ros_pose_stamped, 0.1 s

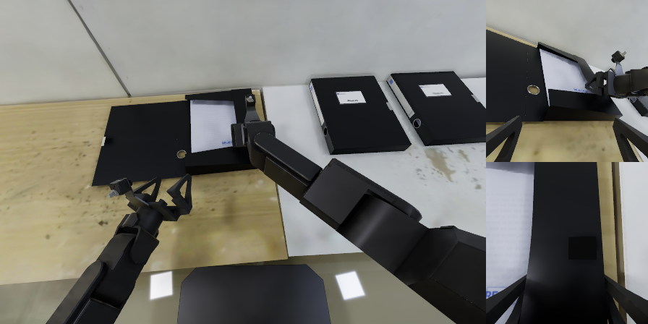R 640 8 25, 60 10 -79, 12 -99 -3, 72. L 443 203 104, 94 -28 -19, -16 -88 45, 99. Base. Camera 216 29 575, 50 0 -86, -2 -100 -1
right_pose: {position: {x: 0.6400, y: 0.0082, z: 0.0247}, orientation: {x: -0.945, y: -0.053, z: -0.321, w: 0.034}}
right_gripper: {position: 0.0721}
left_pose: {position: {x: 0.4431, y: 0.2026, z: 0.1038}, orientation: {x: 0.769, y: 0.074, z: 0.589, w: 0.236}}
left_gripper: {position: 0.0990}
base: {forward: 0.0000, left: 0.0000, turn_left: 0.000}

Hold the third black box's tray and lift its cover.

right_pose: {position: {x: 0.6478, y: -0.0167, z: 0.0254}, orientation: {x: -0.945, y: -0.048, z: -0.320, w: 0.046}}
right_gripper: {position: 0.0576}
left_pose: {position: {x: 0.4495, y: 0.2040, z: 0.0983}, orientation: {x: 0.762, y: 0.078, z: 0.594, w: 0.246}}
left_gripper: {position: 0.0997}
base: {forward: 0.0000, left: 0.0000, turn_left: -0.001}
